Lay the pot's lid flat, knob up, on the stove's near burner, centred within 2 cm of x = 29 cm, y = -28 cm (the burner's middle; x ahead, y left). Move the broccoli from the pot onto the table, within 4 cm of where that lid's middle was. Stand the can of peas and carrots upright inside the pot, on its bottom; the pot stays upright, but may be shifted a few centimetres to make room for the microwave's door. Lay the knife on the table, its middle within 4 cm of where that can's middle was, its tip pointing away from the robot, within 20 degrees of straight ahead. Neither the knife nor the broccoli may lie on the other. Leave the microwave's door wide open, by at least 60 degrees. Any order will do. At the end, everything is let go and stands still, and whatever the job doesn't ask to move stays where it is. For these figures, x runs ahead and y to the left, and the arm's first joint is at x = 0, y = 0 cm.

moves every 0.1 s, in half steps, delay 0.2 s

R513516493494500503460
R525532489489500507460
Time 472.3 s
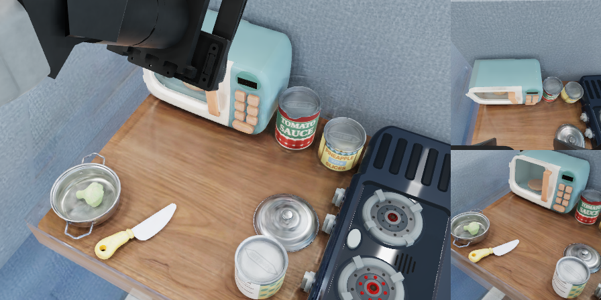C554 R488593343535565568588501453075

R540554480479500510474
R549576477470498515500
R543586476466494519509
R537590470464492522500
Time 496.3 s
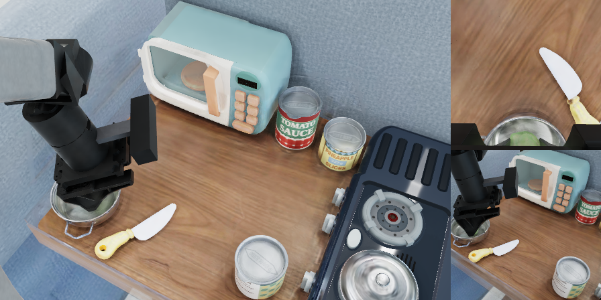C554 R448651335526597501512498401034

R566418485498486500500
R580458466490484501500
R552478467488482503500
R548480481494480503500
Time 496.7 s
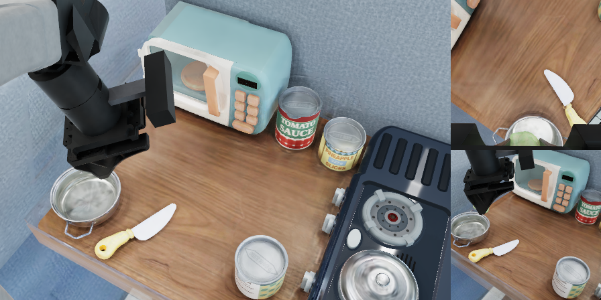C554 R459637337527596505512502401034

R555482492498478504500
R571484495502478504500
R556486504504482504500
R555490512506480505500
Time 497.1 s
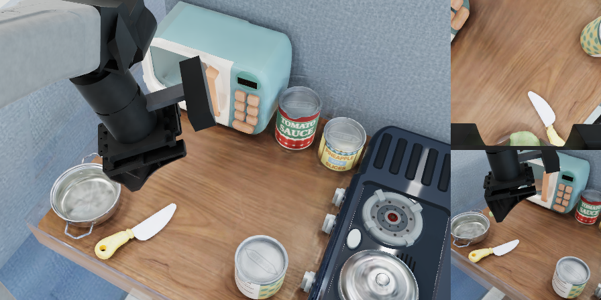C554 R470637332527596501517496402034

R560494520508478505500
R574496524508478505500
R560494522508482503500
R560494524510480503500
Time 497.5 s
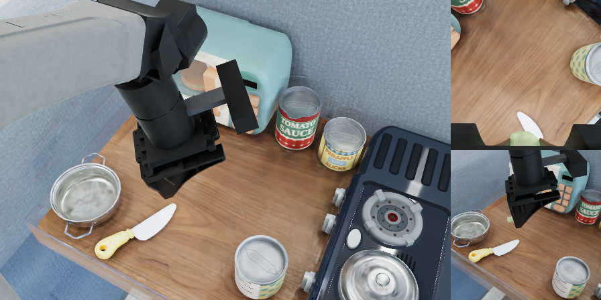C554 R481637330526597501521495402034

R564494523510478503500
R580496522510480503500
R566496523510482501500
R564496523510480501500
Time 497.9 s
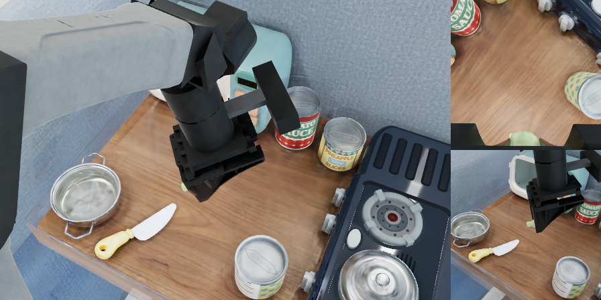C554 R493638329525597502526495404034

R566496523510478503500
R582496522510480503500
R568496521510482501500
R562508520508482501500
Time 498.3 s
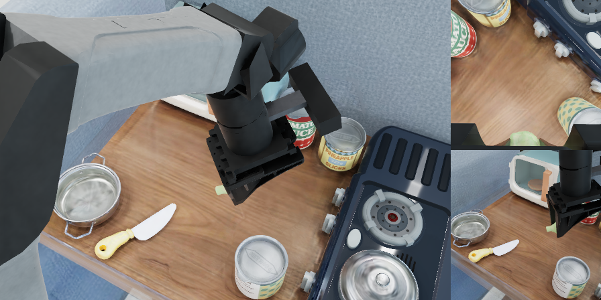C554 R504639329524597503531495405034

R558520522508480503500
R564528523508480503500
R554536520510482501500
R538532522510484499500
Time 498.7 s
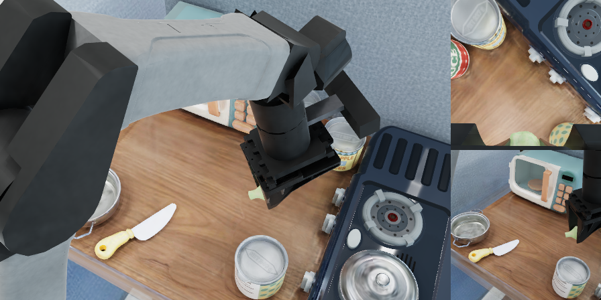C554 R515643328523597504536495407034

R521522526510486499500
R511524527510488499500
R506526523510490501500
R502524518508492503500
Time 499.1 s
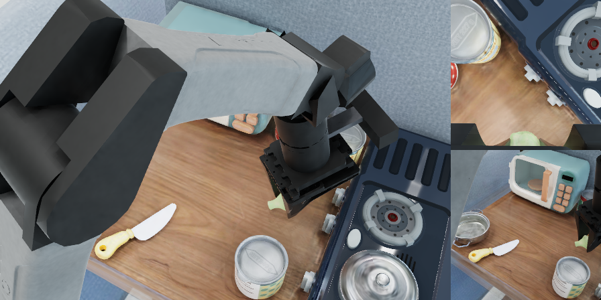C554 R519647329524597506540496408034

R497528514506492505500
R495528512506492505500
R493524509506494505500
R493522509506494505500
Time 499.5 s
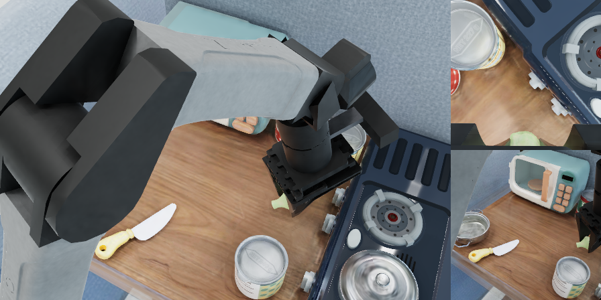C554 R520649330525597508542497409034

R495522512506494505500
R495522512504496504500
R493524509503496506500
R493522509503496506500
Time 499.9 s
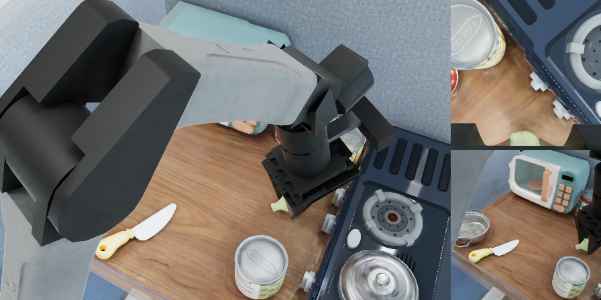C554 R520651330525596508542497409034

R493520507504496504500
R491516507504496504500
R491514507504496504500
R493510509504496504500
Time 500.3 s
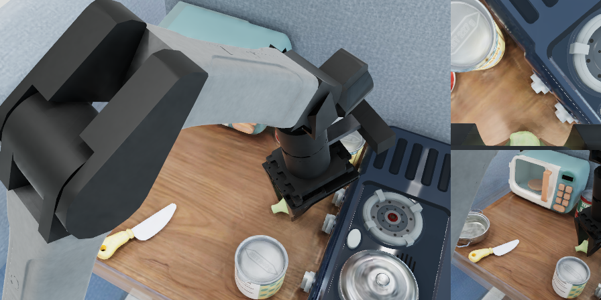C554 R520652330525596508542497409034

R493510509504496504500
R493510509504496504500
R493508507504496504500
R493506505504496504500
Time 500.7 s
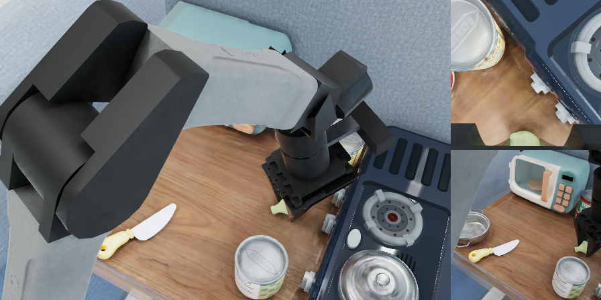C554 R520653330524597509543498410034

R496504504
R498502502
hold
hold
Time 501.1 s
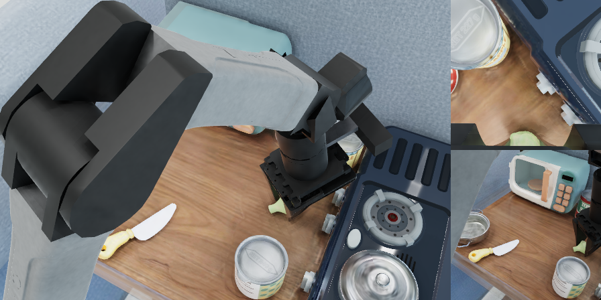C554 R519654331523597511544500410034

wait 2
R500500498500502500514
R500500498500502500513
R500500498498502500508
hold
